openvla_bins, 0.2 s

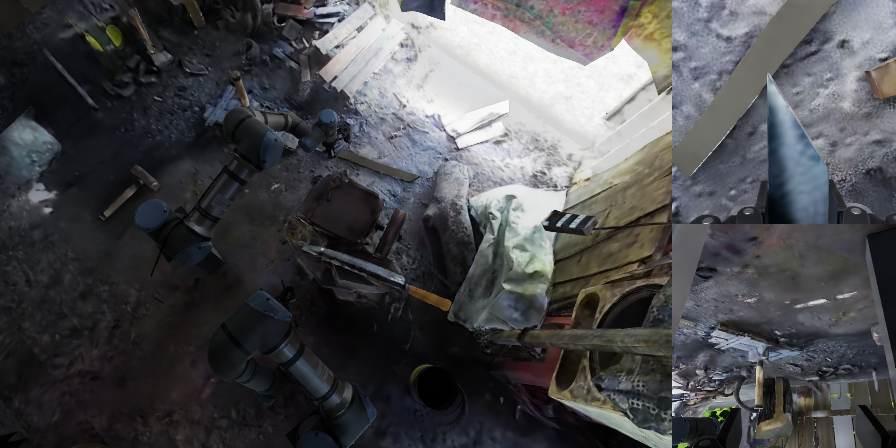R -238 231 1523, -31 -61 73, -93 34 -11, 79. L -32 -343 1976, 0 31 95, 32 90 -29, 41. Camera 1946, 0 -31 -95

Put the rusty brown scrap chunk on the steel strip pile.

128 128 128 128 128 128 230 95 100 141 128 115 88 4
